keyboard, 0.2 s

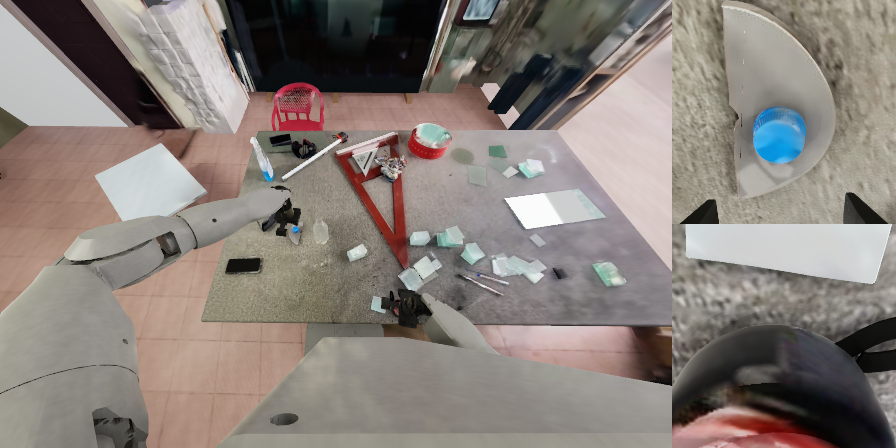R 280 861 61, 1 100 2, 16 -2 99, 88. L -207 783 424, 0 100 0, -99 0 13, 49. Base. Camera 884, 0 88 47, 100 0 0

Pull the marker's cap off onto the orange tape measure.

R> s1 z2
